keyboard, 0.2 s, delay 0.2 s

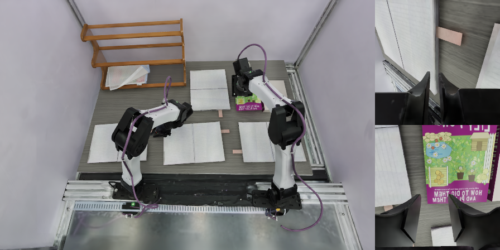R 231 856 630, 11 85 52, 99 -9 -6, 39. L -202 893 435, -65 72 23, 75 66 3, 10. Camera 949, -4 88 47, 100 5 0

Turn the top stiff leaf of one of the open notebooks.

R> x1 L> f13 e1 j3 x1
